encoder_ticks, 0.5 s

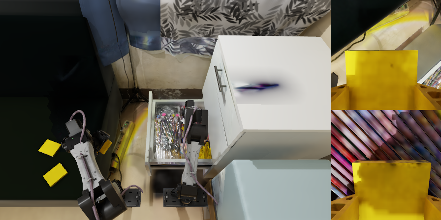R joints -6 136 81 -27 9 43, 433 -227 235, 14 -16 -98, -76 -64 0, 60. L joints 33 66 52 -60 17 -25, 219 247 471, 39 -8 -92, 76 -53 37, 60. Camera -117 -44 1299, 54 -2 -84, 0 -100 2
1981,3596,2974,1743,2147,2540,60,2427,2795,2643,1366,2241,1758,60

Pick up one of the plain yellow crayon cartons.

1979,3594,2977,1745,2161,2534,80,2368,2829,2625,1400,2292,1612,48
